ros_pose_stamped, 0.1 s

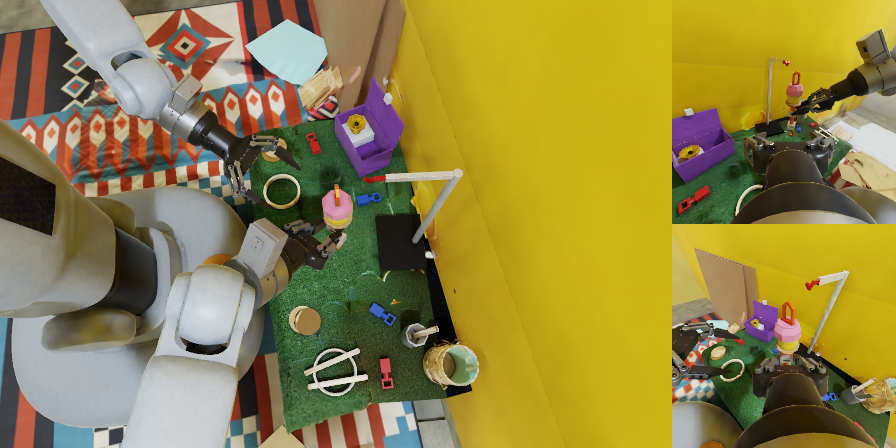R 465 -17 196, 60 47 -65, 66 -75 7, 28. L 392 75 196, 69 -60 -41, -60 -79 14, 99. Camera 422 -247 848, 7 34 -94, 98 -19 0
right_pose: {position: {x: 0.4648, y: -0.0166, z: 0.1957}, orientation: {x: -0.846, y: -0.333, z: -0.399, w: 0.119}}
right_gripper: {position: 0.0280}
left_pose: {position: {x: 0.3924, y: 0.0751, z: 0.1959}, orientation: {x: 0.807, y: -0.232, z: 0.493, w: 0.227}}
left_gripper: {position: 0.0992}

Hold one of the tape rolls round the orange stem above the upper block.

right_pose: {position: {x: 0.4824, y: -0.0030, z: 0.2239}, orientation: {x: -0.845, y: -0.288, z: -0.427, w: 0.148}}
right_gripper: {position: 0.0146}
left_pose: {position: {x: 0.3713, y: 0.1046, z: 0.1486}, orientation: {x: 0.811, y: -0.208, z: 0.510, w: 0.198}}
left_gripper: {position: 0.1017}
